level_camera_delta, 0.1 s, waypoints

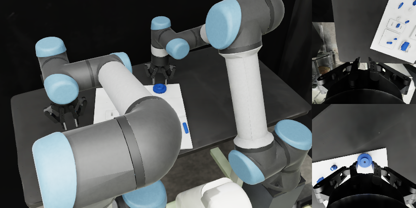R 16 919 1135, -1 100 0, 99 1 -13, 46. L -280 765 732, 0 100 -1, 91 0 41, 27. Camera 974, 0 68 73, 100 0 0

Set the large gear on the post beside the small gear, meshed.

R500508500500500499499 L500500499500499500501
